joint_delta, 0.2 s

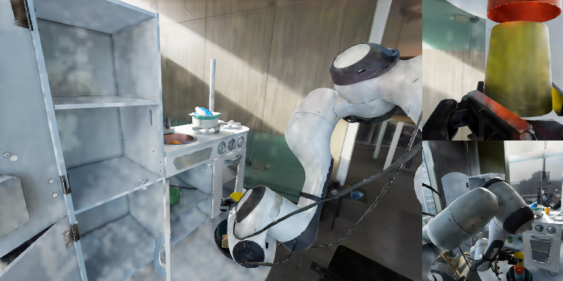R joints -51 57 49 -144 -149 75 150, 525 -110 222, 65 -71 -26, 74 68 0, 73. Camera 131 413 643, 71 -65 -27, -67 -75 4

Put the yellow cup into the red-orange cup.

R507507493506496496501460
